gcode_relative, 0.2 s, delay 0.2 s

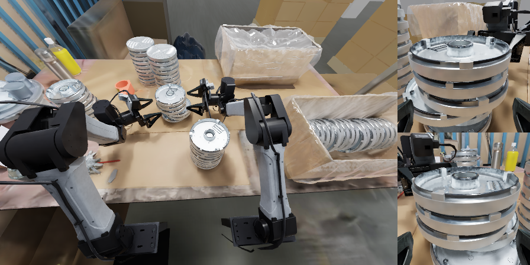R 517 7 109, 3 100 -3, 100 -3 0, 97. L 476 169 108, 51 -86 -2, -86 -51 1, 97. Camera 52 2 548, 54 -5 -84, -6 -100 3

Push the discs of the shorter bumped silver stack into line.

T1 G91 G1 X1.3 Y-13.7 Z-0.7 A0.0 B0.0 C0.0 S98.2
T2 G91 G1 X-5.2 Y12.9 Z0.0 A0.0 B0.0 C-0.9 S97.8
